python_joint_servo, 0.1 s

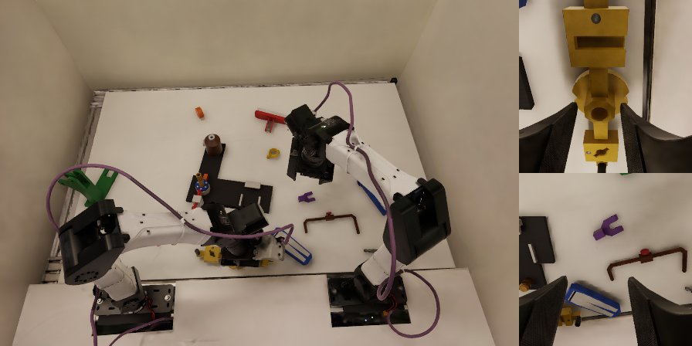R joints 29 91 77 -61 12 40, 281 -166 147, 32 -6 -94, -21 -98 -1, 63. L joints -68 93 54 -37 8 28, 104 33 37, -3 -27 -96, -99 14 -1, 45. Camera -169 -24 945, 51 -1 -86, -4 -100 -1
right.servo_j([0.510, 1.584, 1.340, -1.067, 0.218, 0.691])
right.gripper.move(0.063)
left.servo_j([-1.193, 1.630, 0.941, -0.638, 0.134, 0.496])
left.gripper.move(0.045)

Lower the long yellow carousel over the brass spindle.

left.servo_j([-1.193, 1.653, 0.939, -0.628, 0.131, 0.477])
left.gripper.move(0.046)
